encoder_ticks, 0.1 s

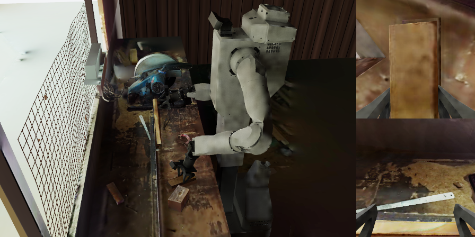R joints 31 -3 -2 125 -3 -26 0, 445 -235 175, 93 0 -38, 0 -100 0, 89. L joints 40 77 -90 -119 114 1 -52, 359 363 54, 34 13 -93, 32 -95 -1, 51. Camera 515 1646 1337, -9 -82 -56, -99 10 0
2398,2019,2029,3471,2013,1749,2049,89,2500,2926,1020,699,3343,2055,1460,51

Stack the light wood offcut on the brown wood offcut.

2398,2019,2029,3471,2013,1749,2049,89,2495,2918,1016,709,3332,2048,1472,17
